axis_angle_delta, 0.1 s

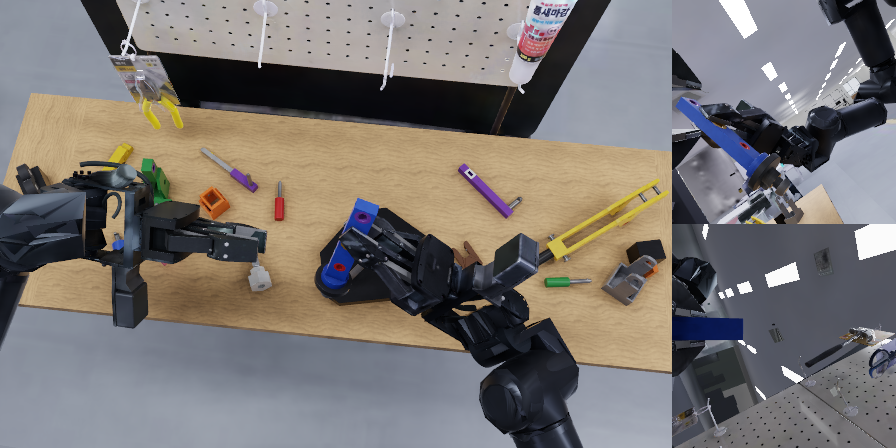R 411 -2 430, 30 84 45, 92 -15 -35, 16. L 388 121 417, -9 -99 7, 57 -11 -81, 31. Camera 136 -7 1164, 36 4 -93, 11 -99 0

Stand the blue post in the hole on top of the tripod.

right position: 0.0 0.0 0.0; rotation: 0.63 -0.55 -0.54 0.1; gripper: 0.0
left position: 0.4 -0.7 0.4; rotation: 0.51 -0.74 -0.44 10.1; gripper: 3.0
